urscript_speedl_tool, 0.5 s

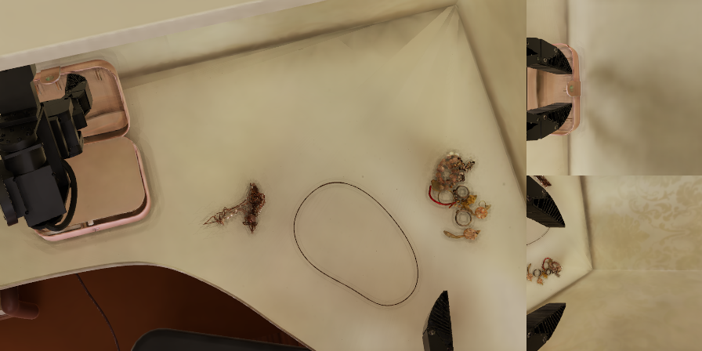R 252 879 65, -1 28 96, 100 1 0, 105. L -266 954 314, -15 76 63, 97 0 23, 44. Camera 1076, 0 98 21, 100 0 0

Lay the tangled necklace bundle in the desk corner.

speedl(in_tool([0.000, 0.000, 0.000, 0.00, 0.00, 0.00]), a=5) # right
rq_move(0) # right
speedl(in_tool([-0.072, 0.085, -0.078, -0.14, -0.28, 0.36]), a=5) # left
rq_move(118) # left
